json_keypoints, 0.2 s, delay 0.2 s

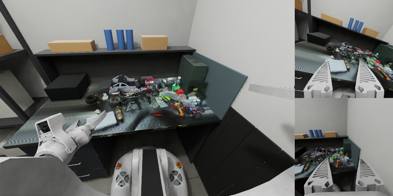R 18 -335 416, 94 1 -35, 1 -100 0, 119. L 116 269 202, 94 3 -34, 14 -94 30, 119. Base. Camera -233 25 566, 81 -2 -59, -2 -100 1
{"right": {"points": [-94.6, -335.5, 458.2, 17.4, -265.1, 416.5, 18.2, -404.4, 415.9]}, "left": {"points": [2.8, 266.1, 243.0, 125.1, 204.1, 223.2, 106.2, 334.9, 181.5]}, "base": [0.0, 0.0, 0.000]}

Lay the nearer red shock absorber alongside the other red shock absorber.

{"right": {"points": [-94.5, -335.5, 458.1, 17.5, -265.2, 416.4, 18.3, -404.1, 415.8]}, "left": {"points": [2.9, 266.1, 242.9, 125.2, 204.0, 223.1, 106.3, 334.9, 181.5]}, "base": [18.9, 6.1, -0.012]}
